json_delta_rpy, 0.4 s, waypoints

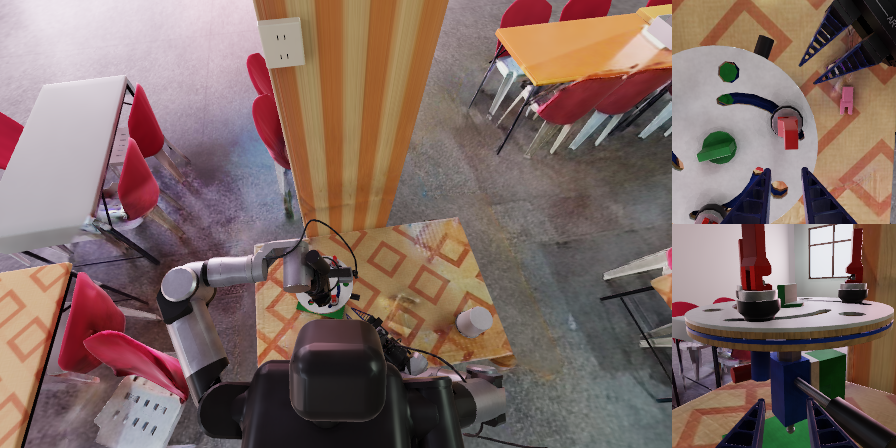R 283 -63 192, 68 72 15, 73 -68 -1, 28. L 312 12 345, 2 -29 -96, -99 -15 2, 22. Camera 37 -32 1314, 48 2 -88, 0 -100 -2

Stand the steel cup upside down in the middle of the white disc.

{"right": {"position": {"x": 7.5, "y": -24.5, "z": 0.3}, "rotation": {"roll": -0.4, "pitch": 1.3, "yaw": -6.4}, "grip": 0.99}, "left": {"position": {"x": 6.0, "y": 11.1, "z": 10.7}, "rotation": {"roll": -0.8, "pitch": 3.2, "yaw": 5.7}, "grip": 0.22}}
